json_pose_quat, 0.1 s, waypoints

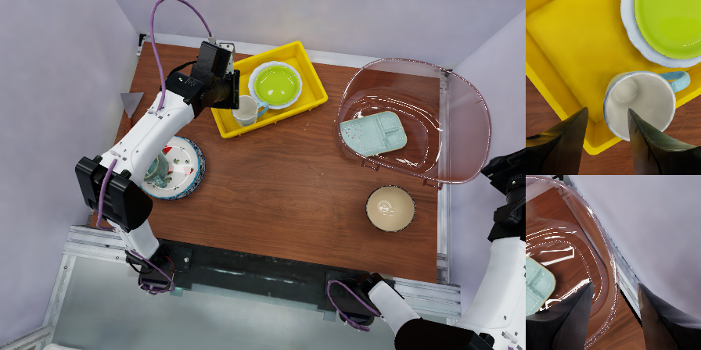R 351 -542 235, 75 -47 -46, -54 -84 -4, 44. L 485 148 130, 57 -10 -82, -1 -99 12, 40. Camera 134 -12 794, 20 5 -98, 15 -99 -2
{"right": {"position": [0.351, -0.542, 0.235], "rotation": [0.131, 0.817, -0.252, 0.502], "gripper": 0.044}, "left": {"position": [0.485, 0.148, 0.130], "rotation": [0.059, 0.953, 0.014, 0.298], "gripper": 0.040}}

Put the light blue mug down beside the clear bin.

{"right": {"position": [0.351, -0.542, 0.236], "rotation": [0.130, 0.817, -0.254, 0.501]}, "left": {"position": [0.466, 0.143, 0.082], "rotation": [0.039, 0.969, 0.020, 0.242], "gripper": 0.039}}
